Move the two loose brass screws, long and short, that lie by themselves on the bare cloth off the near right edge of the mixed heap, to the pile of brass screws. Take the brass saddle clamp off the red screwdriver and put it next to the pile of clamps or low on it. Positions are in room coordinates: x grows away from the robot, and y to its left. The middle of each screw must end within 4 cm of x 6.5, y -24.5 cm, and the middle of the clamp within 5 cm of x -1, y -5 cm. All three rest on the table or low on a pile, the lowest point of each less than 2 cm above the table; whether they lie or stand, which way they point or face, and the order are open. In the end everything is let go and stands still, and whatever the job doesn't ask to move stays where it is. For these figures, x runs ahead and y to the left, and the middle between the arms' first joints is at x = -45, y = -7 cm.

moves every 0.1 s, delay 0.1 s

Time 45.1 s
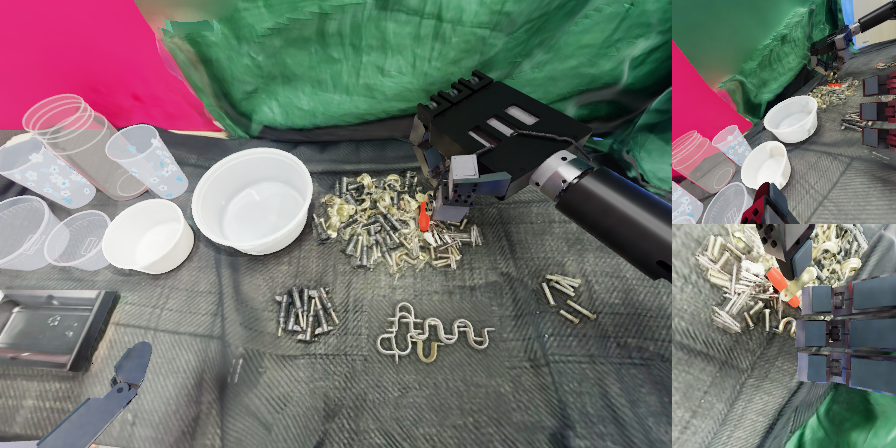C561 R537586313511599496482498402011e613532208 L426560256503535594600498497114e392545192

R500499492
R500499485
R500500475
R501500469
R501504462498501500500
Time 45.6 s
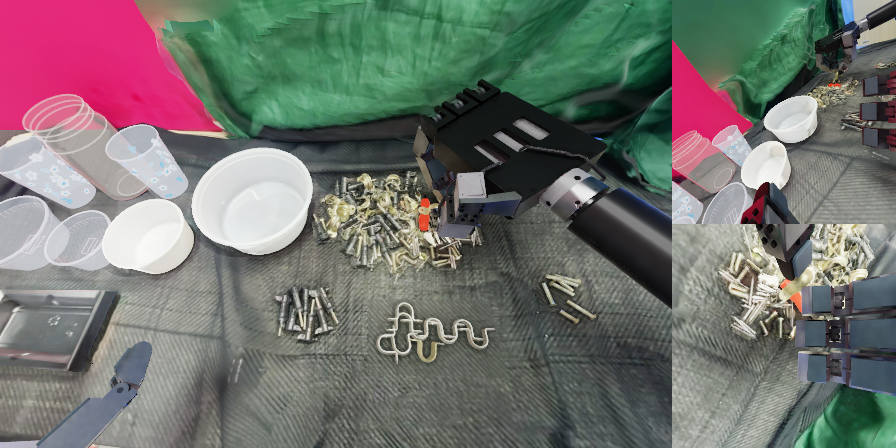C561 R538585305511599496482498402011e613539199 L426560256503535594600498497114e392545192

R501505457499500499500
R500505448500499498500
R503508442499499497500
R501508439499499498500
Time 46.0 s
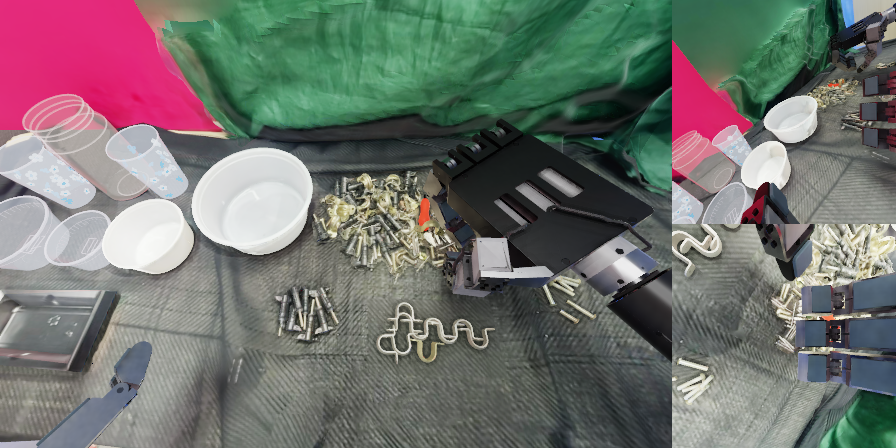C561 R539586286515599496482499402011e608548175 L426560256503535594600498497114e392545192

R502507440500500497500
R502506445500499497500
R501506450499499498500
R501510465
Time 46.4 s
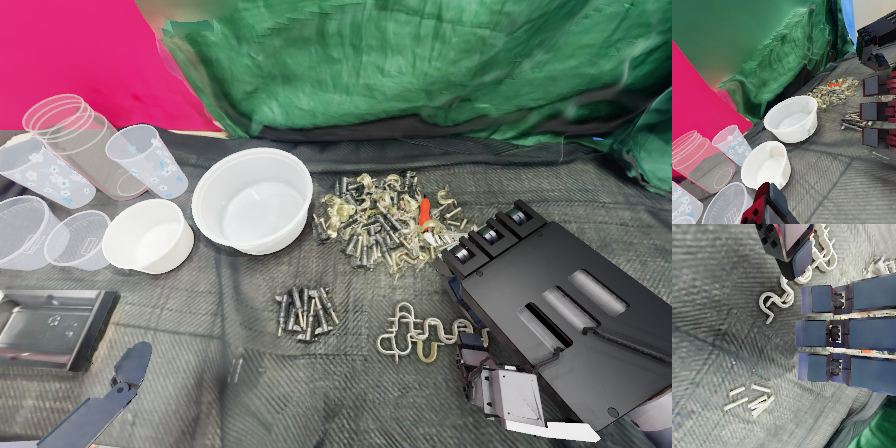C561 R539589262519598496483499401011e605551151 L426560256503535594600498497114e392545192

R500513477500500499500
R501516489
R501518497
R501514500
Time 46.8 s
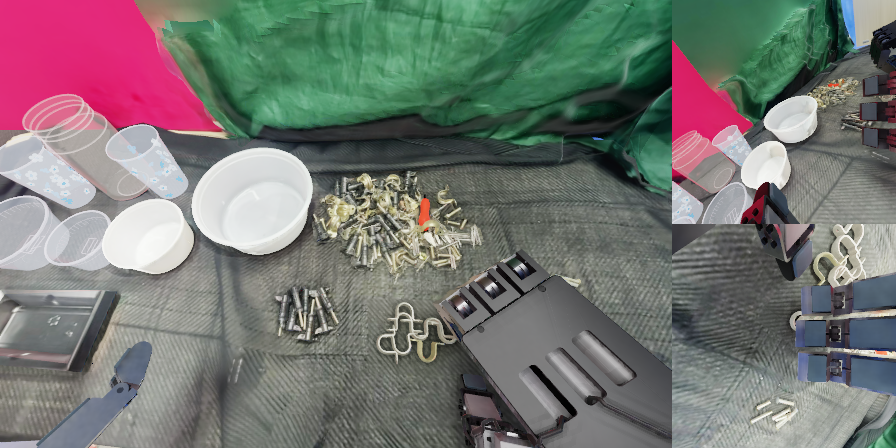C561 R539595254520598497483500401011e608552144 L426560256503535594600498497114e392545192

R501509501
R500504501
R500501500
hold
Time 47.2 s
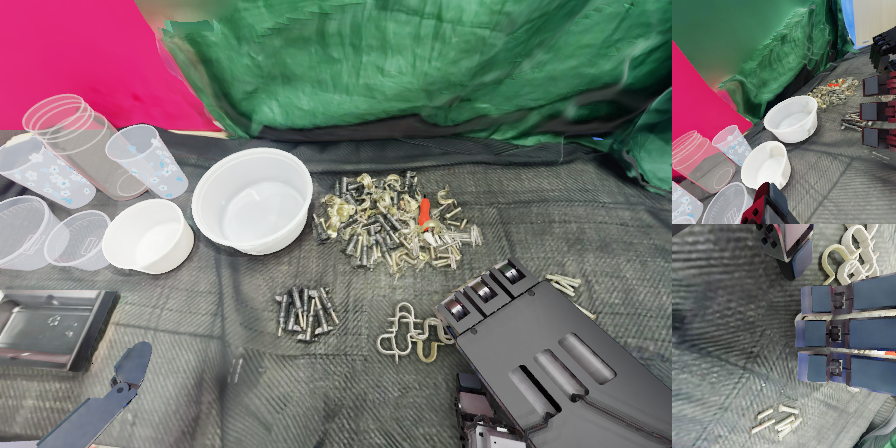C561 R539597254520598497483500401011e610554146 L426560256503535594600498497114e392545192

hold
R500499500500500500510
R500498499500500500510
R500496498500500500508
R500494498500500500508
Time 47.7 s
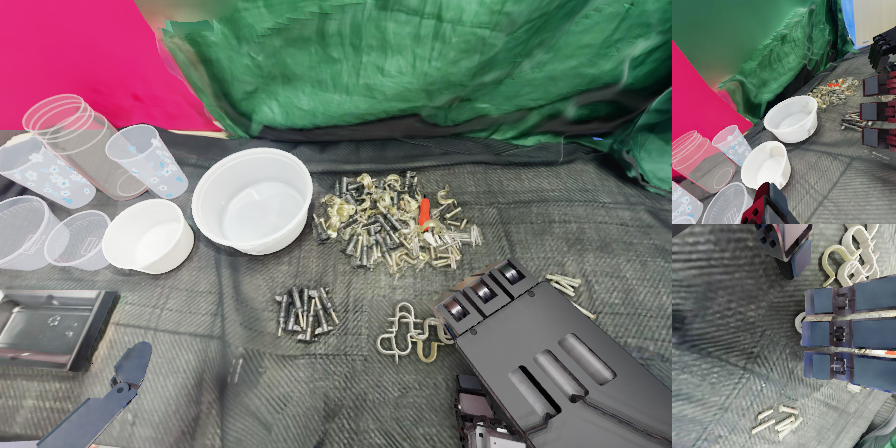C561 R539597254521598497483500401023e610553145 L426560256503535594600498497114e392545192

R500489498
R500486499
R503479498502499503500
R507474497504499505500
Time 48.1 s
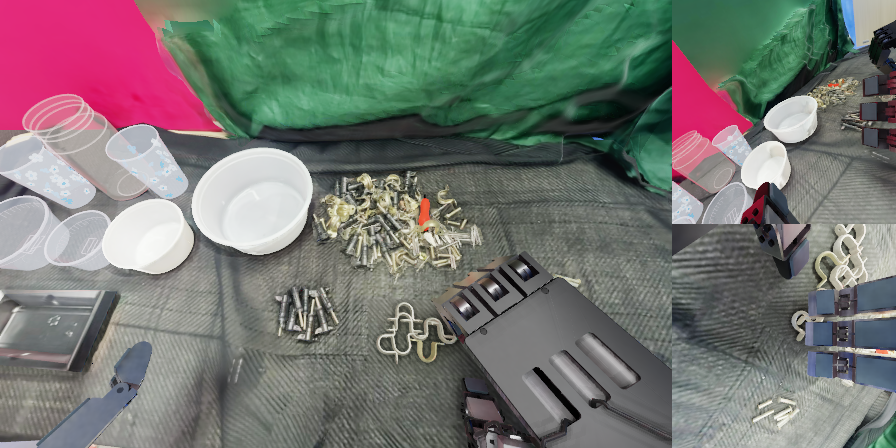C561 R539591253519598497483501401027e609553142 L426560256503535594600498497114e392545192

R514469497507499508500
R518465496510499511500
R515475497508499508500
R511486499505500504500
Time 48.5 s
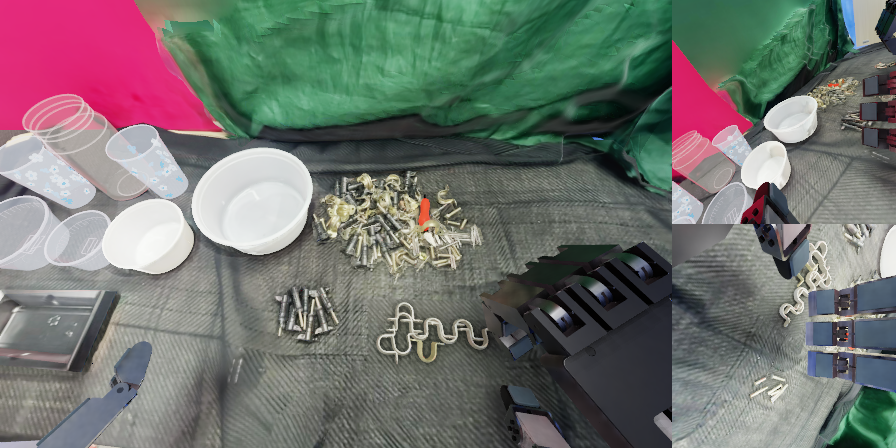C561 R546576252506599511484511402027e621557141 L426560256503535594600498497114e392545192

R505493500
hold
hold
hold
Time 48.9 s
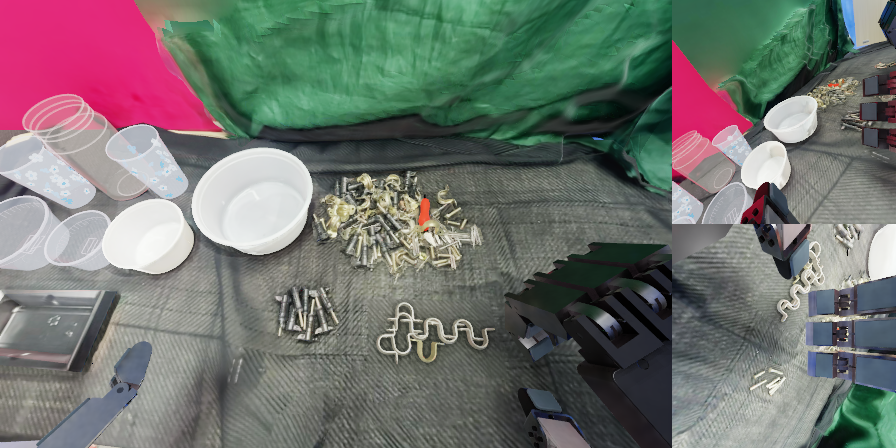C561 R546575251504599512483513402027e626558141 L426560256503535594600498497114e392545192

R499501506499500499507
R498502513499500499507
R495504527498501498500
R493507538497502497500
R489507546496502497500
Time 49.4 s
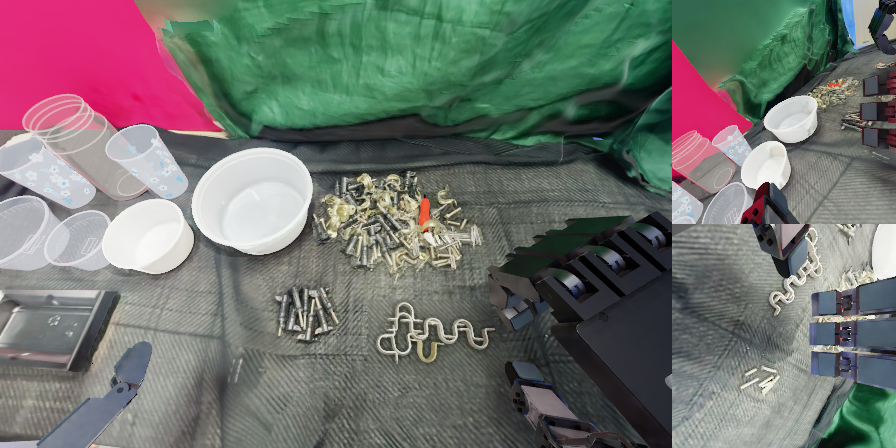C561 R545577259507599509483510402033e621557148 L426560256503535594600498497114e392545192

R489508551496502496500
R490508552496502496500
R491509552496502495500
R491509551496502495500
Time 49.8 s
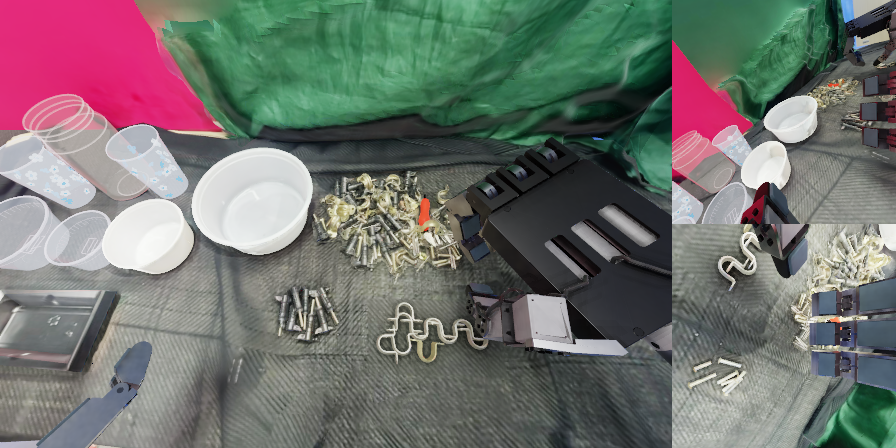C561 R542582281513599502480505402033e610552167 L426560256503535594600498497114e392545192

R491508549496502496500
R493507539497502497500
R495506529499502498500
R497507519
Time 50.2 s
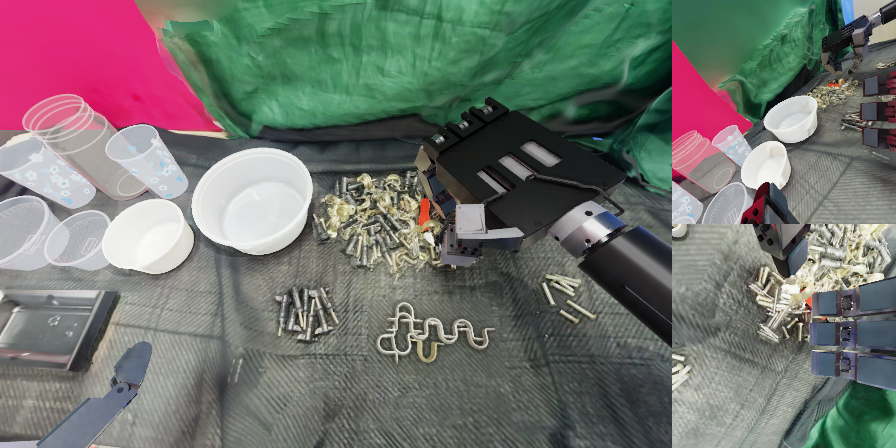C561 R538586301519598496477500403034e606542189 L426560256503535594600498497114e392545192

R497507512
R499505506
R500500503
hold
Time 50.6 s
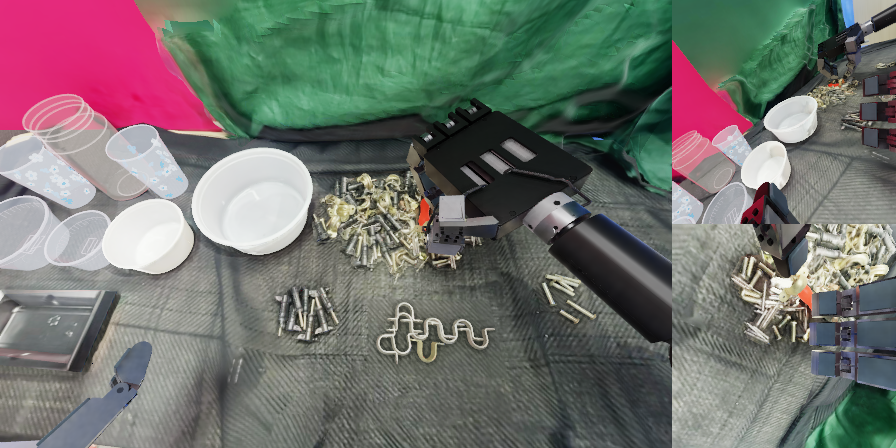C561 R537589303519598496477501403034e607539195 L426560256503535594600498497114e392545192

hold
hold
R499505499499499499500
R498509500
R498508500
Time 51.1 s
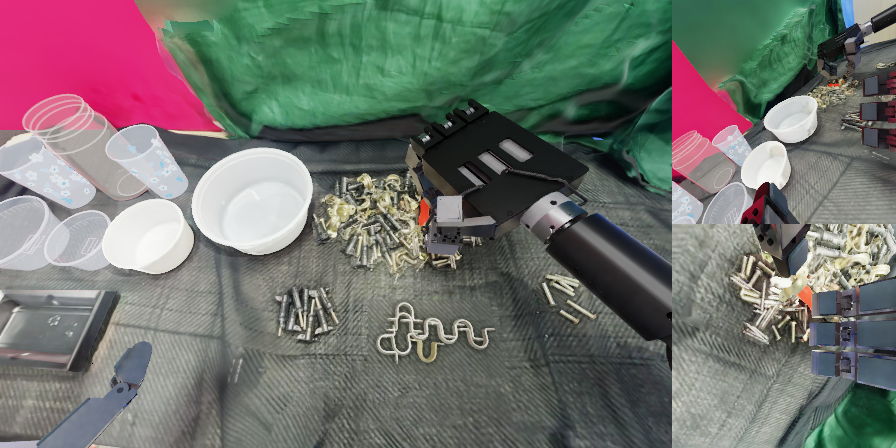C561 R536590303520598496478500402034e607538196 L426560256503535594600498497114e392545192

R500507500
R500507501
R500506501
R500502500
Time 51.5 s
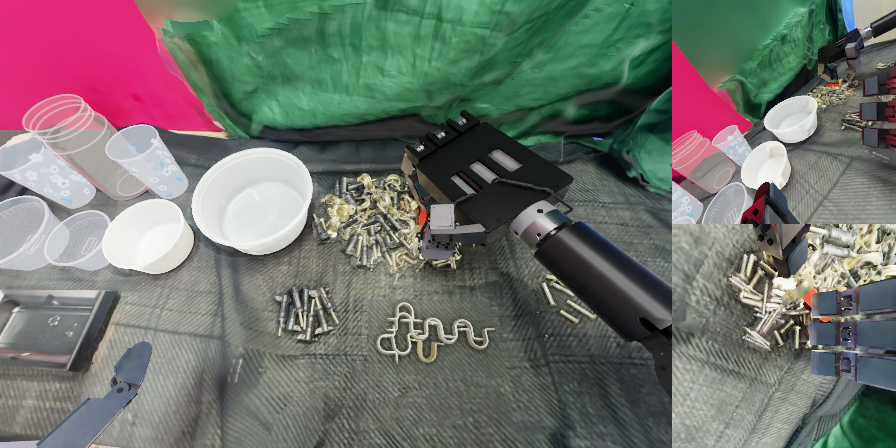C561 R536594303520598495478500402034e607537198 L426560256503535594600498497114e392545192

R500500500
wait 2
R501501501
R501502502
R502502502500500500495
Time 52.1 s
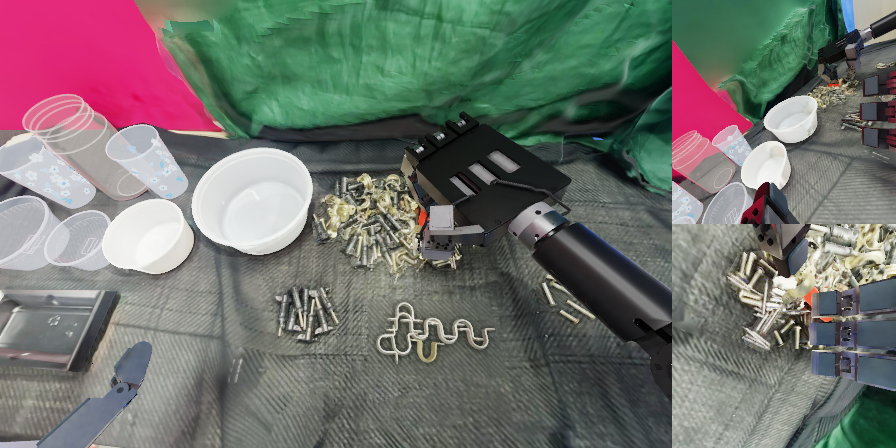C561 R536594303520598495478500402034e607537198 L426560256503535594600498497114e392545192

R502501502501500500495
hold
hold
hold
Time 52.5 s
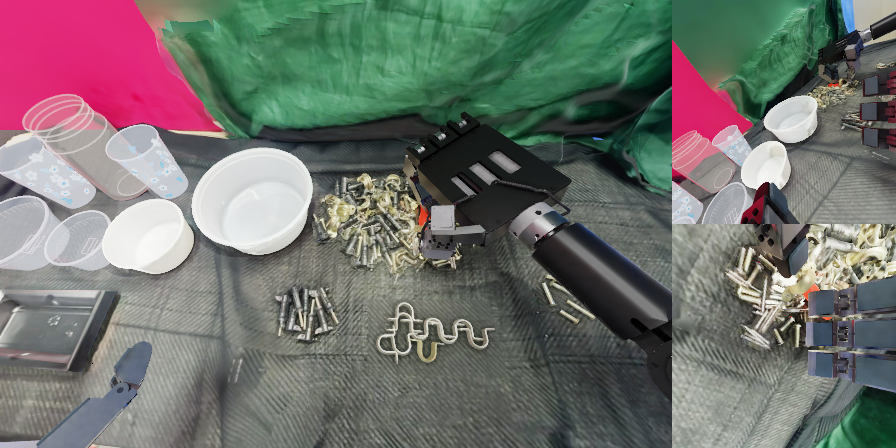C561 R537595304519598496478500402028e608537199 L426560256503535594600498497114e392545192

hold
R501501501
R502501502
R502500502
hold
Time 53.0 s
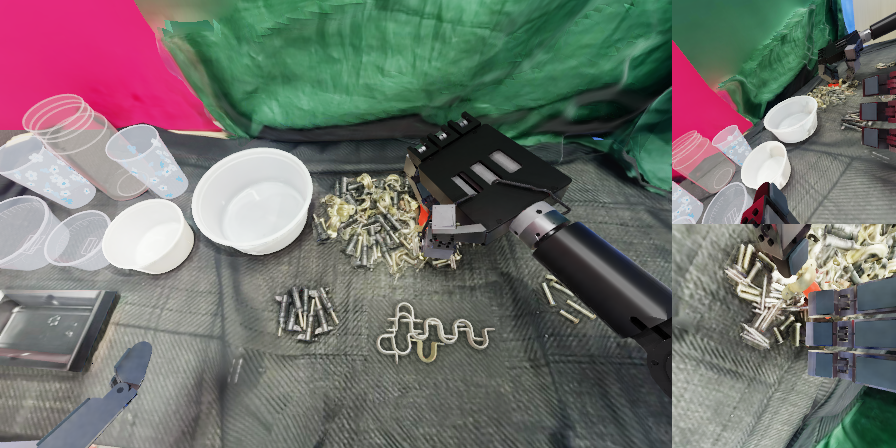C561 R537595304519598496478500402028e608537199 L426560256503535594600498497114e392545192

hold
hold
R499501500
hold
R500500500500500500493
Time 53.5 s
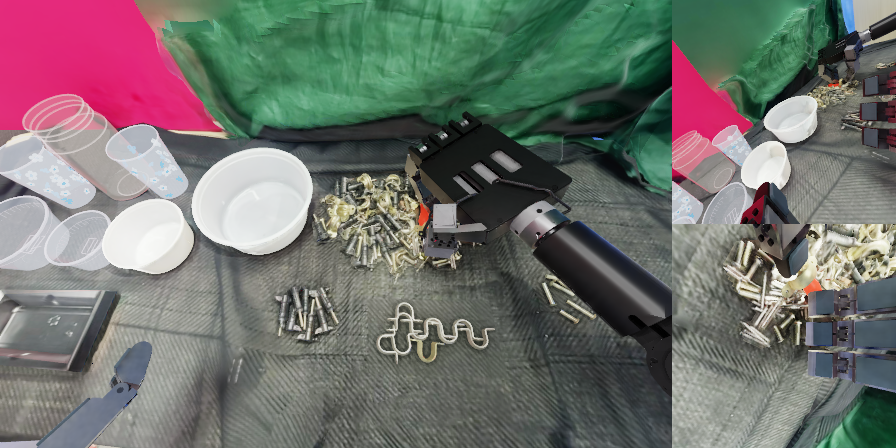C561 R537595305519598496478500402028e608537199 L426560256503535594600498497114e392545192

R500500500500500500493
hold
hold
hold
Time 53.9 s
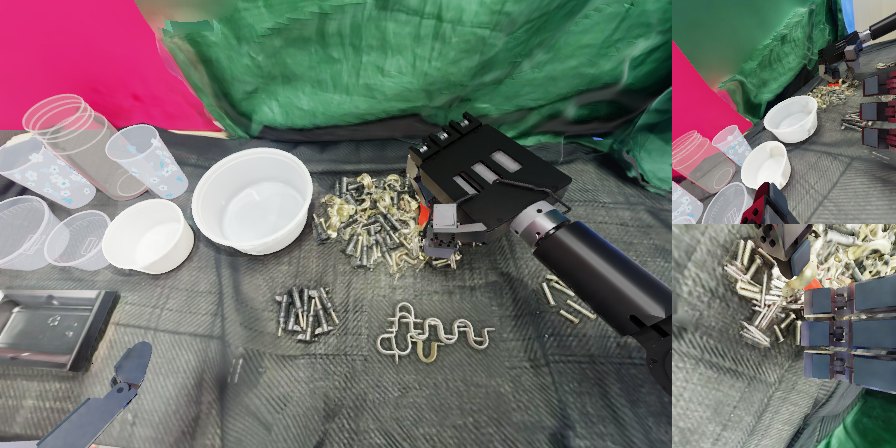C561 R537595305519598496478500402020e608537200 L426560256503535594600498497114e392545192

hold
R500500500500500500494
R500500500499500500494
hold
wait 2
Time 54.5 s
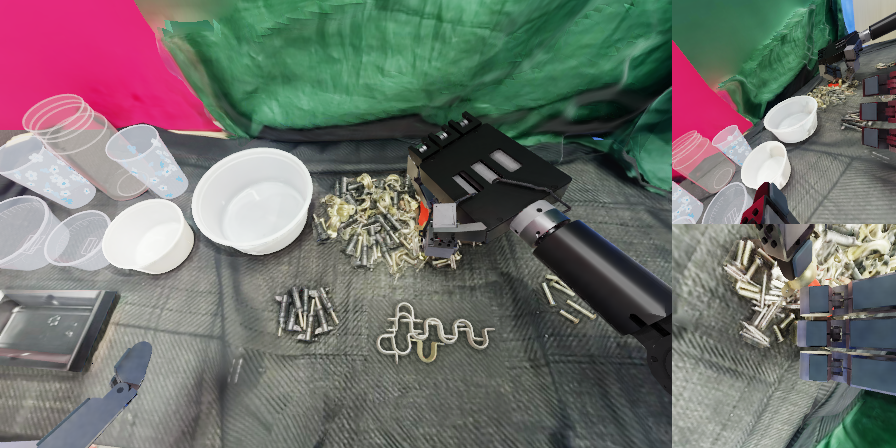C561 R537595305520598496478500402013e608537200 L426560256503535594600498497114e392545192

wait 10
R499500499501500500511
R498499499501500500511
hold
hold
hold
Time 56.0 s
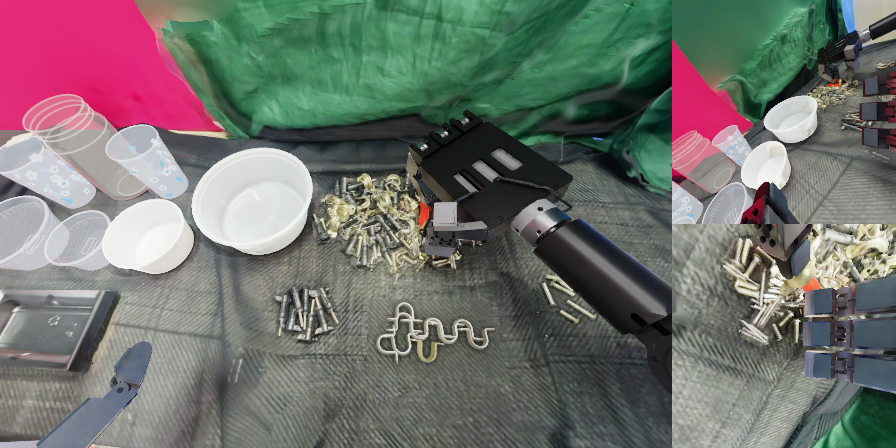C561 R538595305520598496478501403023e608536200 L426560256503535594600498497114e392545192

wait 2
R499500499
R498500498
R497501498
R497501498
hold
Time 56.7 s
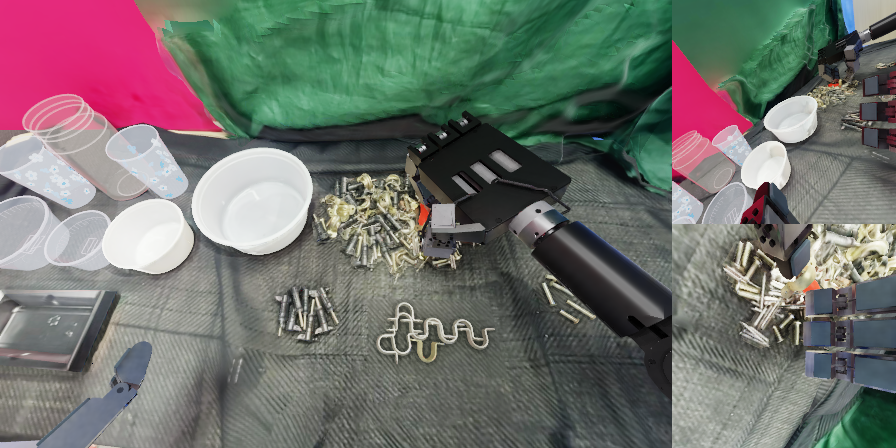C561 R537595305520598496478501403023e607536199 L426560256503535594600498497114e392545192

hold
hold
hold
R500500500500500500493
R500499500500500500493
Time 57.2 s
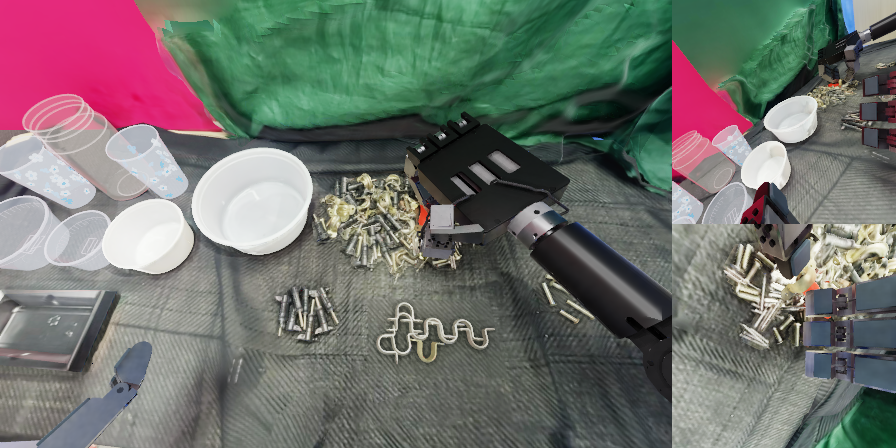C561 R537595304520598496478501403019e607536199 L426560256503535594600498497114e392545192

hold
hold
hold
R500500500500500500494
R500500500500500500494
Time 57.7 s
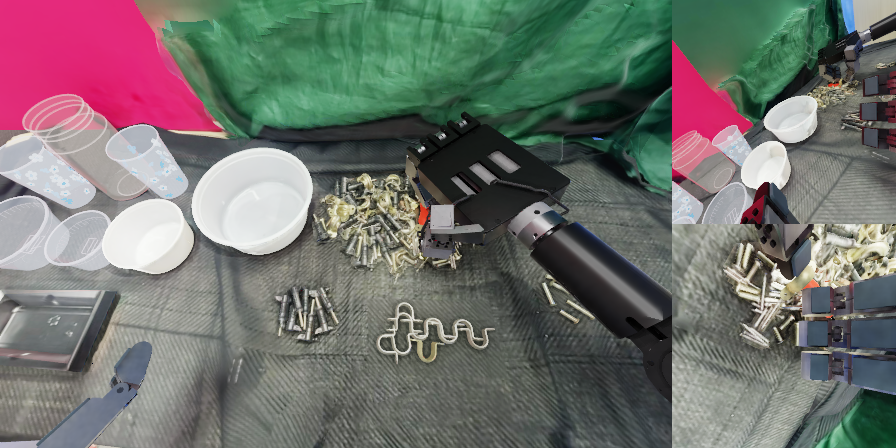C561 R537595304520598496477501403012e607536199 L426560256503535594600498497114e392545192

hold
hold
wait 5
R500497500
R500494500
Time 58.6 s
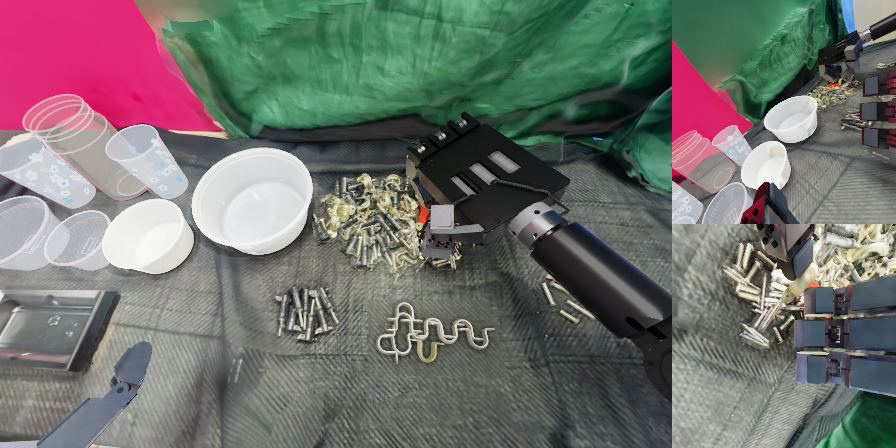C561 R537595304520598496478501403008e607537199 L426560256503535594600498497114e392545192

R500494498
R501494497
R502496494
R503498492
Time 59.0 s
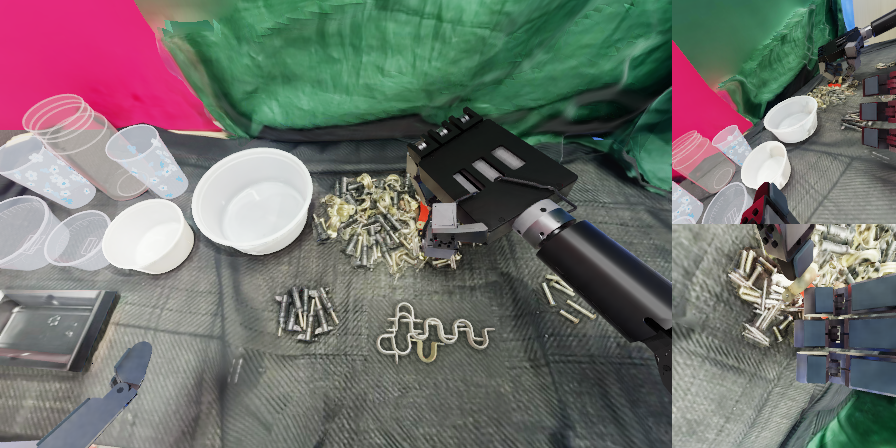C561 R537592303521598497478501402008e607538196 L426560256503535594600498497114e392545192

R502500494
hold
hold
hold
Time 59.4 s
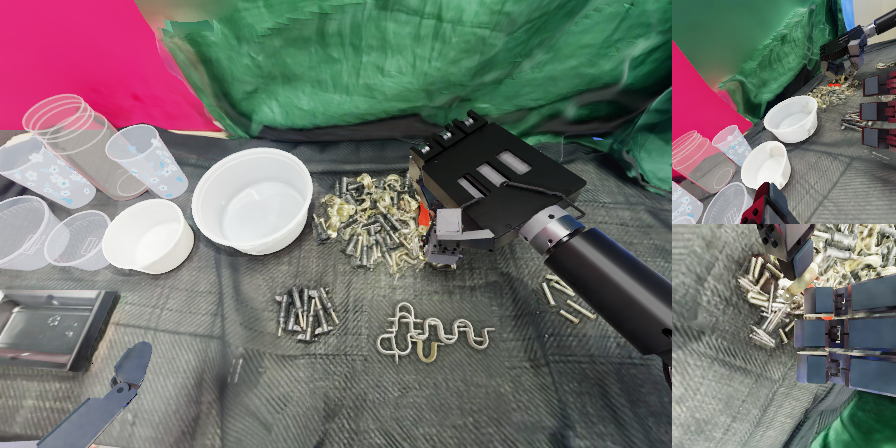C561 R537592301520598496478501402008e607540193 L426560256503535594600498497114e392545192

hold
R500500496
R501500492
R502501483
R502500476
R502501470
